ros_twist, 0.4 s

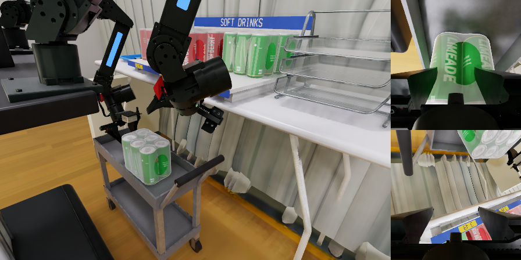R 264 -280 -7, 63 52 -58, -38 85 35, 86. L 223 37 -209, 3 -56 -83, 99 11 -3, 55. Camera -86 -667 205, 61 65 -45, 73 -68 2

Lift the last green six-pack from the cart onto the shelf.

right_twist: {linear: {x: -0.058, y: 0.060, z: -0.084}, angular: {x: 0.13, y: 0.03, z: 0.29}}
right_gripper: {position: 0.086}
left_twist: {linear: {x: 0.004, y: -0.056, z: 0.002}, angular: {x: 0.00, y: -0.01, z: 0.04}}
left_gripper: {position: 0.054}
